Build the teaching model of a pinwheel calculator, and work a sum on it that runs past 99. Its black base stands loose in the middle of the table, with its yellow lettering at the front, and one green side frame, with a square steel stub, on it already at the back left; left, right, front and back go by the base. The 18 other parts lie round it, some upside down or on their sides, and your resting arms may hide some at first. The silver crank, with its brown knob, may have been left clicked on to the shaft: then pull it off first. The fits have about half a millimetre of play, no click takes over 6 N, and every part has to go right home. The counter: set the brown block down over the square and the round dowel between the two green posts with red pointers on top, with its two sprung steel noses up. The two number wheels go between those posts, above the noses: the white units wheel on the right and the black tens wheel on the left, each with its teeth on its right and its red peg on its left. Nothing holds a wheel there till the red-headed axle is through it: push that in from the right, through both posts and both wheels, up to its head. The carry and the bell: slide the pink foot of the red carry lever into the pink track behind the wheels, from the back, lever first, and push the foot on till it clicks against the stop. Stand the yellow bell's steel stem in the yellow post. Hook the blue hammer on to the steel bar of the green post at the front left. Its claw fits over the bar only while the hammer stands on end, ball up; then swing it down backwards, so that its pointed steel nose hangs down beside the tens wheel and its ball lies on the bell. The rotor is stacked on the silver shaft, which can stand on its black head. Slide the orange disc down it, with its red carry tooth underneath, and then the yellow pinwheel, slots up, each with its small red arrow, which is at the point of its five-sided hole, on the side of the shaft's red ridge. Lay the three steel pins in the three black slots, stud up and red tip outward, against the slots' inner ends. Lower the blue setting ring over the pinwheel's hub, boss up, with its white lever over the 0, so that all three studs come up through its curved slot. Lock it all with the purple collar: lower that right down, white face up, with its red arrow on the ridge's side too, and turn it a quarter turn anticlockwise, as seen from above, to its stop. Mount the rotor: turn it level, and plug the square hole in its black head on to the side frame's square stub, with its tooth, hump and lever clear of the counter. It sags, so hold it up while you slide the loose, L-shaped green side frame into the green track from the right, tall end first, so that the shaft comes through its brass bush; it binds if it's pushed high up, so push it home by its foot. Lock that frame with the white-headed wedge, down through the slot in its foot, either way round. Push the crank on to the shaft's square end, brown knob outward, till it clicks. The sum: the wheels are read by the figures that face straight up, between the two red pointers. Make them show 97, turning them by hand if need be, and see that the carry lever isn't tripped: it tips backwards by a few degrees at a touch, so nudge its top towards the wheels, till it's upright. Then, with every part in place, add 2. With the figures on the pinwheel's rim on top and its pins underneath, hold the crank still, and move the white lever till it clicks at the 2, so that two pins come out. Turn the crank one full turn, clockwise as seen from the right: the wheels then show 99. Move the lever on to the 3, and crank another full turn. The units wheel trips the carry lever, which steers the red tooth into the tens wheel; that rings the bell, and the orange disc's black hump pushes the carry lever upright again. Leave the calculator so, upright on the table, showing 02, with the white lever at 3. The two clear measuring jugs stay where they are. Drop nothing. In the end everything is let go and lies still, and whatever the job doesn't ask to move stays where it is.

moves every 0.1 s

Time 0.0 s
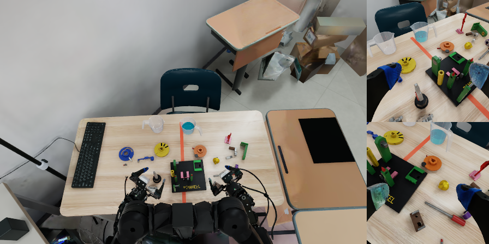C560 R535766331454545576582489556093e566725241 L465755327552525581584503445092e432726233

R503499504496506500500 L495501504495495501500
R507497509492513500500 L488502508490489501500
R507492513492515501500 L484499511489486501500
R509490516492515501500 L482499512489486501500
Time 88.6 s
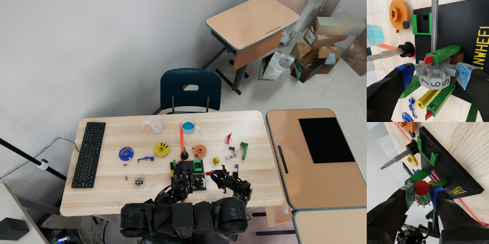C560 R530790338432551552509577437018e541746265 L503790334522578558507558419056e446747275

R502496503
R502496503
R502496503
R501497503
R501497502
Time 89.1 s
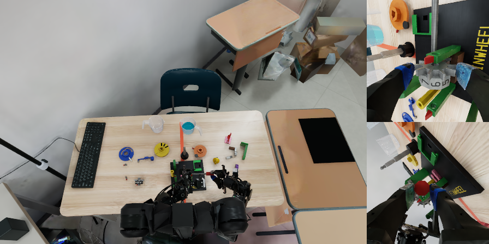C560 R530790338432551552509577437018e541746265 L503790334522578558507558419056e446747275

R501498501
hold
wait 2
R501500500501500499490
R500500501
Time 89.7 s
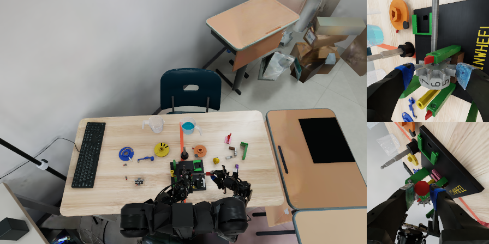C560 R530789338432551553509577437018e541746264 L503790334522578558507558419056e446747275

R499501501
R498501500
R497501500
R495501500
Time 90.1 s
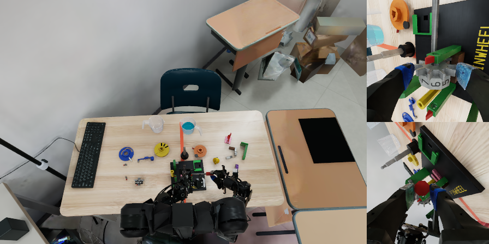C560 R530789338432551553508577437018e540746264 L503790334522578558507558419056e446747275

R494501500
R493501500
R492501499 L500502499
R490501499 L500502498
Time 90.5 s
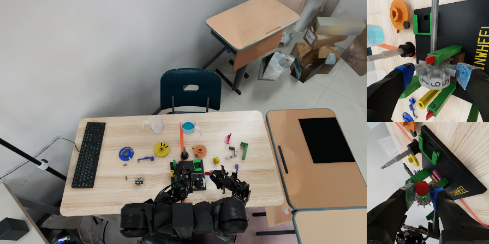C560 R529789338433551554508578438018e539746263 L503790334522578558507558419056e446747275

R492501499 L500502498
R493501499 L500502498
R496501499 L500502498
R496501499 L500502498
R496500499 L500502498
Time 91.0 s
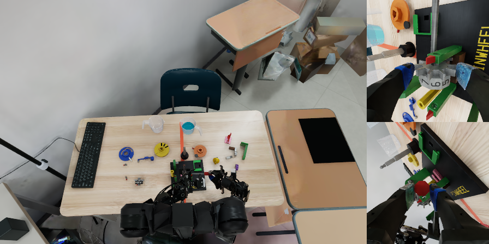C560 R528789338433551554508578437018e538746263 L503790335522578558507558419056e446747275

R496500499 L500502498
R498501499 L500502498
L500502498
L500502498
L500502498
L503502498
L506502499
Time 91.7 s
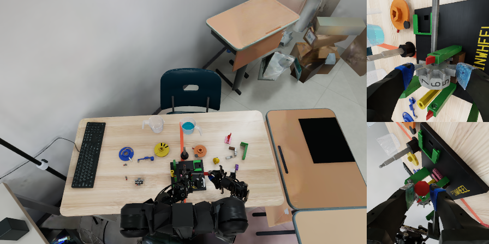C560 R527790338433551554509577437018e538746263 L503790335521578558507558419056e446747275

L506501499
L506500498
L505500498
L505500498
L505500498
L505500498
L505500498
L505500498
L505500498
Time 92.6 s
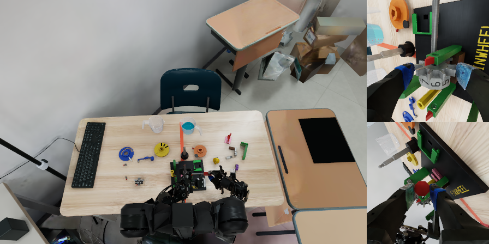C560 R527790338433551554509577437018e538746263 L503791335520579558507558419056e447747276

L502500499499501500514
L499501500500500500514
R502502501 L490503502500498503510
R504503501 L483507502500497506500
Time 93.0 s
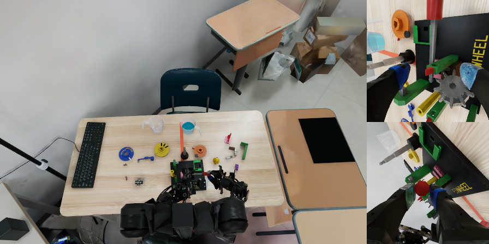C560 R526789337431549553508578438018e538746263 L508789334526578557508557418068e448747276

R503503501 L484506502500497506500
R503502501 L485506501500497505500
L485506502500497505500
L485506502500497505500
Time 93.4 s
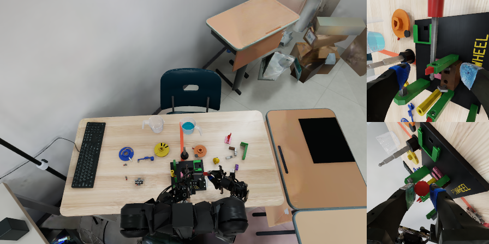C560 R526789337432550553508577437018e538746263 L507789334526578557508557419068e448747276

L485506502500497505500
L489504501500498504500
L493502501
L496501501
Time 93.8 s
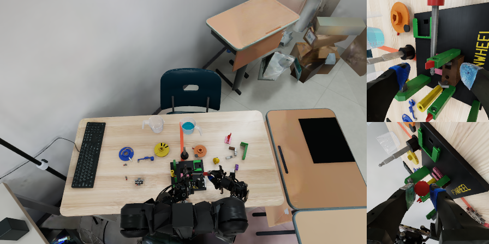C560 R527789338432550553508578437018e538746263 L505790334523578558507558419068e447747276

L498501500
hold
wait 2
L496491492
L493482485
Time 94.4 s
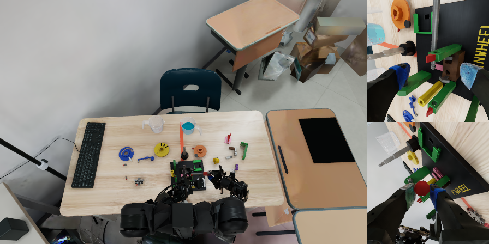C560 R527789338432550553508578437018e538746263 L502788333520578559508559419068e445747274

L493478484498497495500
L492479487496494490500
L485481491494490487505
L481481492493488485505
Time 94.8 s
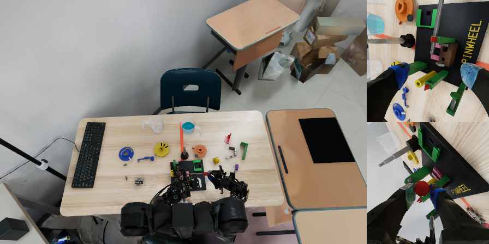C560 R527789338432550553508578437018e538746263 L499781329525579556520553417070e441746270

L473479494492485483500
L466479493490483482500
L454482495488479485500
L448485496486477486500
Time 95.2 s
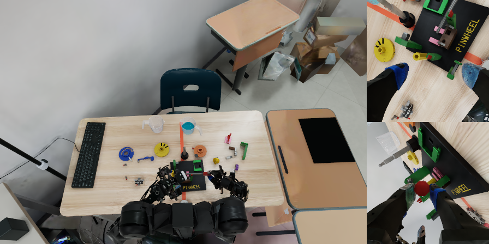C560 R527789338432550553508578437018e538746263 L483774325532582548554526420072e431741261

L444492499485475490500
L442498501484473493500
L449504502485472494500e496495492
L453508503487472495500e499498495
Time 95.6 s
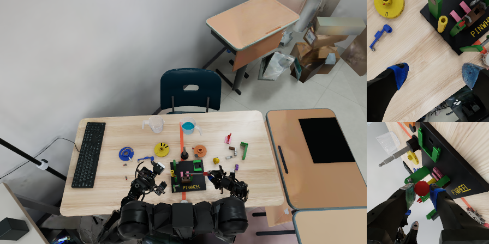C560 R527789338432550553508578437018e538746263 L462773326525588540582503443072e426736257

L463512502489474494500
L469513502491476495500
L469518501493480499500
L466522502494482502500e497498501
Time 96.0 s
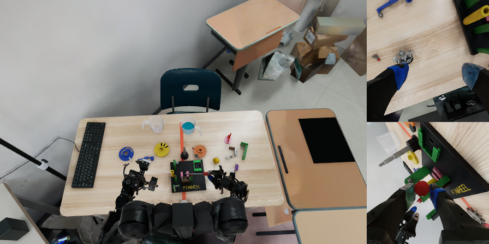C560 R527789338432550553508578437018e538746263 L449779327516592536596494471072e427737256

L464532503495483504500e498499502
L461538505497483505500
L470543505497485503500
L479544506498487502500
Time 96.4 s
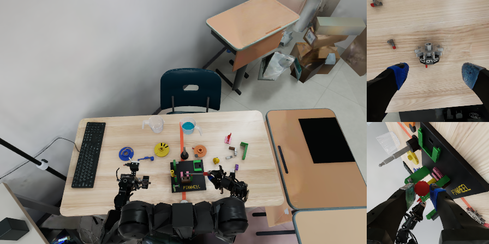C560 R527789338432550553508578437018e538746263 L434794329502594535600500494072e428738257

L492527504499492500500
L500510501
L502500502
L502500502
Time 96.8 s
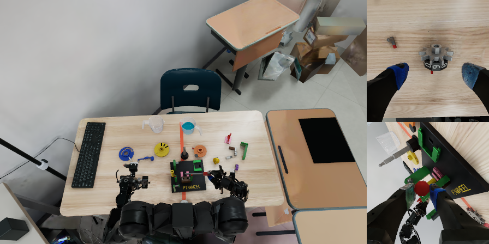C560 R527789338432550553508578437018e538746263 L433799329500594533600500499072e430739259

L502500501
L502500501
L502500501
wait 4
L501505502
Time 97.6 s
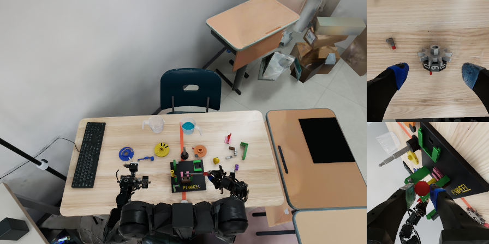C560 R527789338432550553508578437018e538746263 L433799330501594534600500499072e430739259

L501510504501501500500
L501513503
L500511502
L500509502
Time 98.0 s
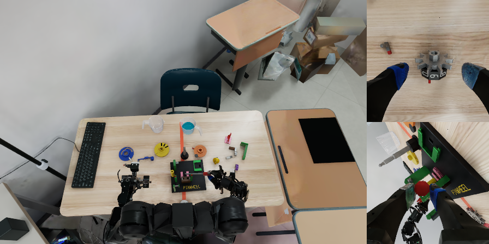C560 R527789338432550553508578437018e538746263 L434803331501594535600499499072e431740261

L499505501
L500505501
L500507502
L500508502
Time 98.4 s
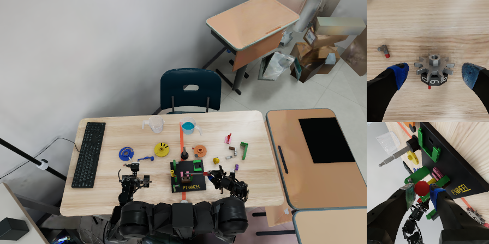C560 R527789338432550553508578437018e538746263 L434805332501594535600499499072e432741262

L499507501
L499504500
hold
L500501499500500500471
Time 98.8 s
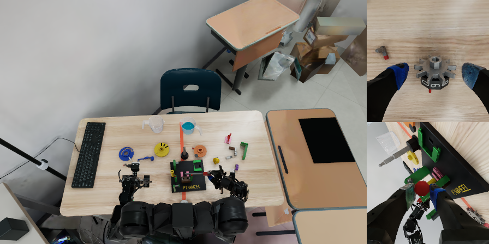C560 R527789338432550553508578437018e538746263 L433806332501594535600499499067e432741263

L500501499500500500471
L500501499500500500482
L499501499500500500488
L499501500500500500488
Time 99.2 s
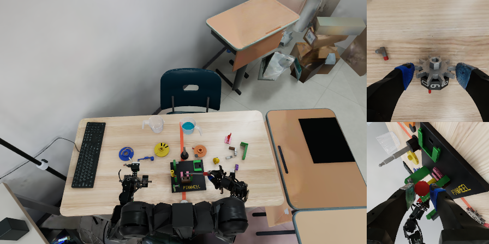C560 R527789338432550553508578437018e538746263 L434806333501593536600499499056e432741262

L500500500500500500488
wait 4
L500488500499501500490
L501477500
L508472503500509502490
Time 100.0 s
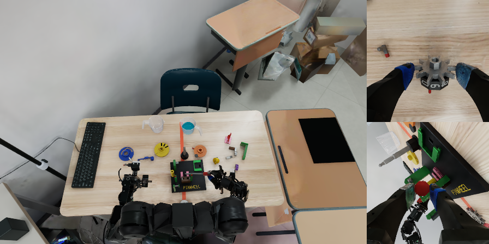C560 R527789338432550553508578437018e538746263 L435802332502594534600500496056e431741262

L514474504499516503490
L524475504497521504490
L529473506497523504490
L538470509498526504490
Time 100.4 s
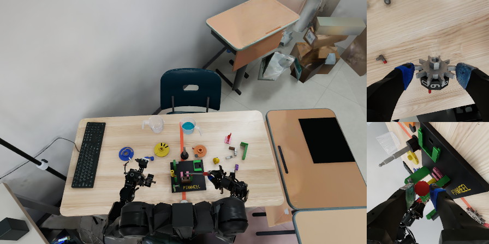C560 R527789338432550553508578437018e538746263 L444793332506596526595503469056e429740266

L544469508497528505490
L551470509497529505490
L554472510497530504490
L555475510497530504490e496483557
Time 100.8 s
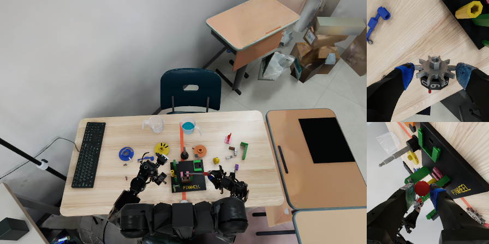C560 R527789338432550553508578437018e538746263 L464783334508598516575504434056e432739280

L554477510497530504490e491468568
L543483509498529508490
L536487510499526508490
L534492506497523505490
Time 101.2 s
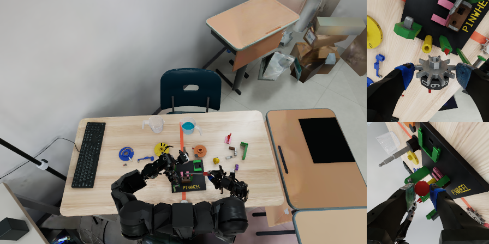C560 R527789338432550553508578437018e538746263 L483777336507599508544504410056e434730302

L528496505497520505490
L522500504498519505490
L520502503497519504490
L515507500497516504490e517491514
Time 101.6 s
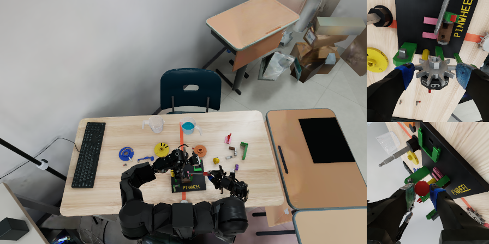C560 R527789338432550553508578437018e538746263 L493778337503600502518501402056e443727310

L511511500498513504490e515494510
L504520499499508502490
L501526498
L498518496
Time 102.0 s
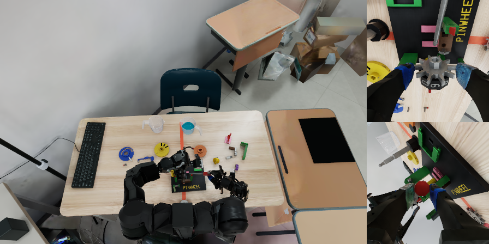C560 R527789338432550553508578437018e538746263 L495784337502600502509501400056e446727311

L498508496
hold
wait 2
L501501499
L501503497
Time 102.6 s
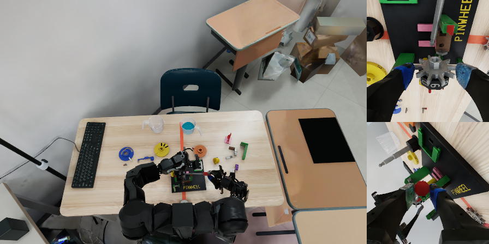C560 R527789338432550553508578437018e538746263 L494787336501600500509500400056e446727311

L500503497
L500502498
L499501499e501507494
L498501499e500507494
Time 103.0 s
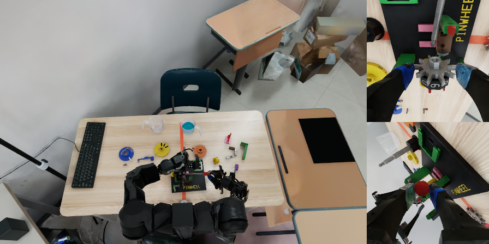C560 R527789338432550553508578437018e538746263 L494787336501600501509501400056e447729310

L499500497
L497500499
L497499499
L497500499
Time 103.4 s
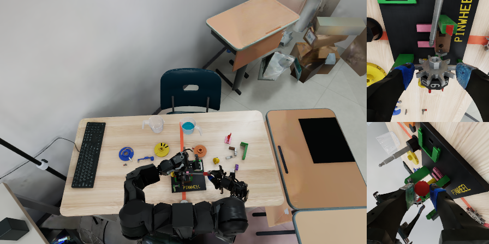C560 R527789338432550553508578437018e538746263 L494787336502600500509500400056e446729309

L498501498
L498502497
L499502497
L499502497
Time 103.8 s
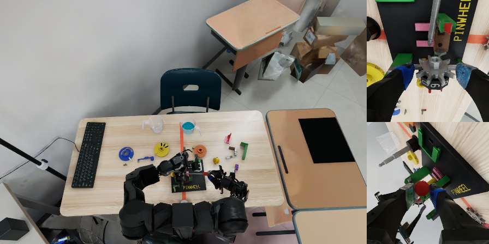C560 R527789338432550553508578437018e538746263 L494788335501600500509500400056e446730308

L500502498
hold
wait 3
L500501498
L501503497
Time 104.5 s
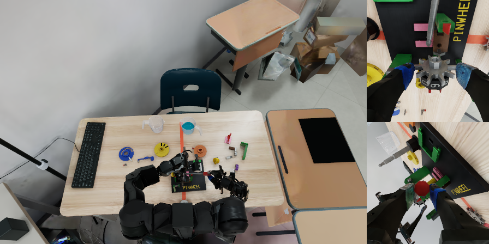C560 R527789338432550553508578437018e538746263 L494788335501600500509500400056e446730308

L501503496
L501504495
L502503496
L502503496
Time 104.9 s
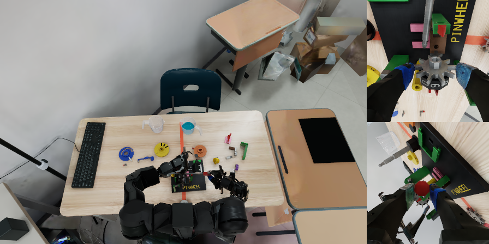C560 R527789338432550553508578437018e538746263 L494790333501600500509500400056e446731307

L501502498e501505495
L501501499e501505496
L502500499
hold
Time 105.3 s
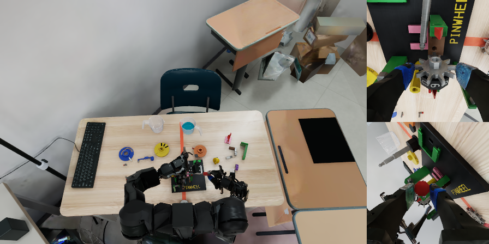C560 R527789338432550553508578437018e538746263 L494791332501600500509500400056e446732306

hold
hold
R500500500500499502490
R501500500500498504490
R499499500500499504490
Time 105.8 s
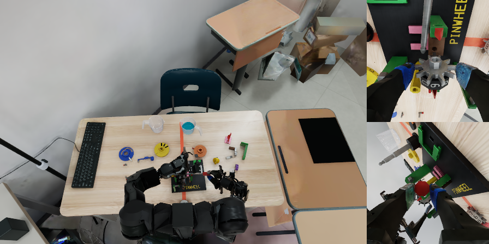C560 R526789338430548552507578438018e539746264 L494791332501600500509500400056e447732306

R499500500
R497500500
R497500500
R497500499
R496500499
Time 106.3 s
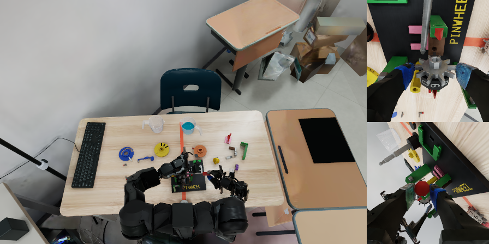C560 R526789338429548552507578437018e539746264 L494791333501600500509500400056e447732306

R496500499
R497500499
R496500499
R495500499
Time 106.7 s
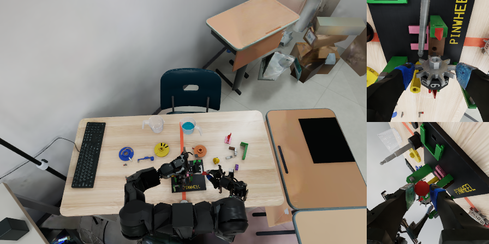C560 R525789338430547553506578438018e538746264 L494791333501600500509500400056e447732306

R494500499
R492500499
R492500498
R491500497
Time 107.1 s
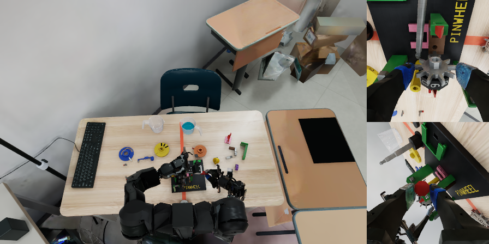C560 R523789339431548554507579439018e537746264 L494791333500600500509500400056e447732306

R490500497
R489501496
R493501496
R497502497
